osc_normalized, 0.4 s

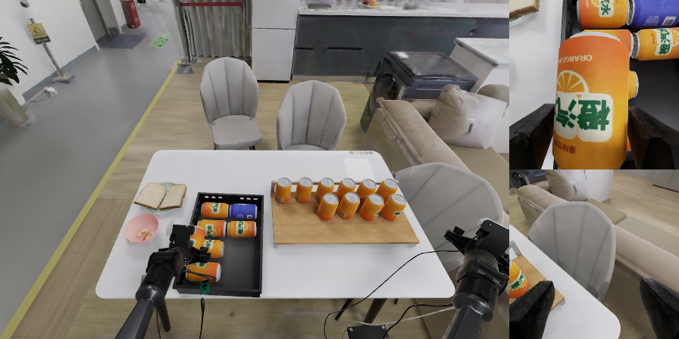R 247 -544 291, 61 -67 -44, -73 -69 4, 83. L 278 278 149, 56 -3 -83, -8 -100 -2, 65. Camera -82 75 895, 70 0 -71, 1 -100 1

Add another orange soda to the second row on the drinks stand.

[0.000, 0.000, 0.000, 0.000, 0.000, 0.000, -0.99, 0.086, -0.161, 0.003, -0.245, 0.045, 0.146, 0.42]
